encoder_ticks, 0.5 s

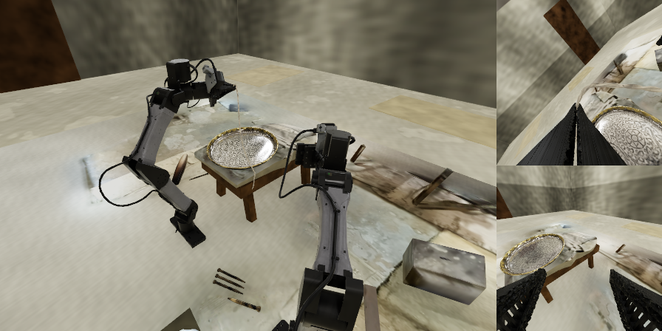R joints 33 76 89 -25 -15 -2, 320 -45 453, 65 73 -19, 74 -67 -2, 92. L joints 16 65 113 -48 39 44, 256 277 584, 92 -39 -2, -30 -67 -68, 3. Camera -287 -409 847, 55 62 -56, 74 -67 0
2428,2910,3064,1768,1880,2029,92,2233,2790,3331,1497,2495,2545,3

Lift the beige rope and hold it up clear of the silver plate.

2545,2903,3027,1966,1845,2075,89,1841,2847,3486,1412,2033,2618,0
